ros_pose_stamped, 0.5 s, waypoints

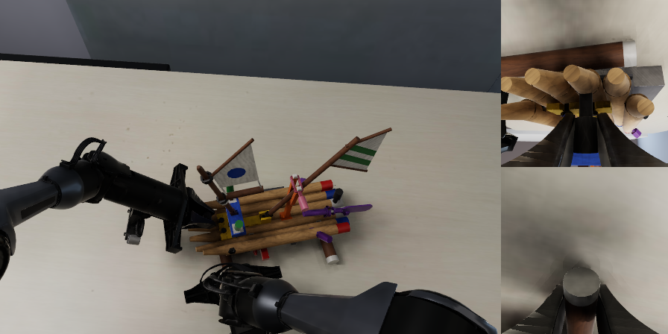R 207 26 15, 32 13 -94, -35 94 1, 21. L 301 84 80, 9 -73 -68, 99 14 -1, 16. Camera -8 -31 734, 55 6 -83, 10 -99 0
right_pose: {position: {x: 0.2071, y: 0.0259, z: 0.0151}, orientation: {x: -0.175, y: 0.969, z: 0.036, w: 0.173}}
right_gripper: {position: 0.0214}
left_pose: {position: {x: 0.3009, y: 0.0840, z: 0.0798}, orientation: {x: 0.601, y: 0.693, z: -0.266, w: 0.297}}
left_gripper: {position: 0.0157}

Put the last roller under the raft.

right_pose: {position: {x: 0.2257, y: 0.0304, z: 0.0156}, orientation: {x: -0.156, y: 0.973, z: 0.027, w: 0.170}}
right_gripper: {position: 0.0000}
left_pose: {position: {x: 0.3008, y: 0.0842, z: 0.0799}, orientation: {x: 0.601, y: 0.693, z: -0.266, w: 0.297}}
left_gripper: {position: 0.0000}
